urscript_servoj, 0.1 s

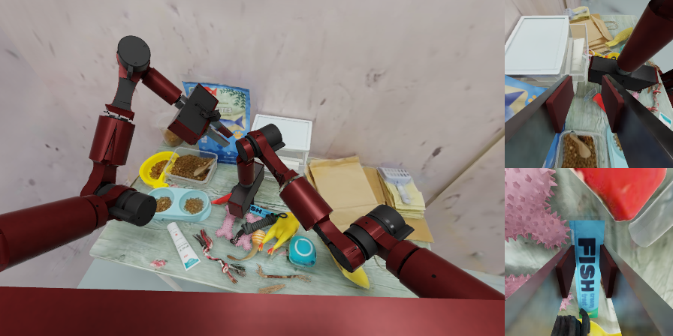R joints 150 -117 -113 -36 7 98 -31, 495 38 13, 3 0 -100, 92 -39 3, 24. L joints -136 -105 102 -79 -47 111 58, 588 100 239, -13 -69 -71, -98 19 0, 30. Torso joints 559. Base. Head 0 52. Camera 96 3 725, 62 3 -78, 3 -100 -1
servoj([2.6194, -2.0423, -1.9790, -0.6267, 0.1204, 1.7116, -0.5475]) # right
rq_move(189) # right
servoj([-2.3718, -1.8244, 1.7731, -1.3860, -0.8200, 1.9413, 1.0158]) # left
rq_move(172) # left
set_torso([0.559])
set_base([0.000, 0.000, 0.0000])
set_head([-0.0001, 0.9062])

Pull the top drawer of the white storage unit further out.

servoj([2.6053, -2.0384, -1.9844, -0.6596, 0.1172, 1.7152, -0.5514]) # right
rq_move(220) # right
rq_move(174) # left
set_head([0.0000, 0.9051])
